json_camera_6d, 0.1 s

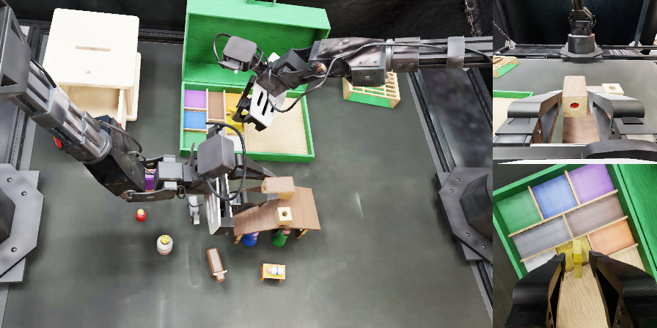R -15 -100 806, -59 28 76, 28 -81 52, 24. L 39 37 669, 94 4 33, 13 88 -46, 28. Camera 700, 19 -47 -86
{"right": {"position": [-0.015, -0.100, 0.806], "rotation": [-0.757, -0.518, -0.398, 0.282, -0.808, 0.517], "gripper": 0.024}, "left": {"position": [0.039, 0.037, 0.669], "rotation": [0.308, -0.475, -0.824, 0.127, 0.879, -0.459], "gripper": 0.028}}

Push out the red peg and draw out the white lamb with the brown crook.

{"right": {"position": [-0.007, -0.102, 0.798], "rotation": [-0.759, -0.516, -0.397, 0.280, -0.809, 0.516], "gripper": 0.024}, "left": {"position": [0.037, 0.038, 0.670], "rotation": [0.313, -0.473, -0.824, 0.125, 0.880, -0.458], "gripper": 0.015}}
